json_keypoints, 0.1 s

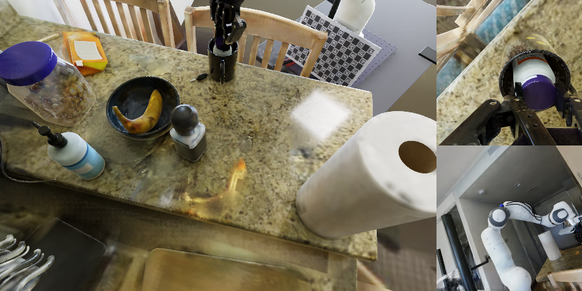R 516 -112 114, 12 -4 -99, 25 97 -1, 38. Camera 871 272 545, -30 -34 -89, -75 66 0
{"arm": {"points": [502.2, -107.3, 233.5, 508.7, -140.5, 114.8, 523.3, -84.2, 114.1]}}

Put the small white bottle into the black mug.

{"arm": {"points": [496.6, -107.1, 230.5, 503.2, -146.3, 111.6, 522.0, -76.2, 111.6]}}
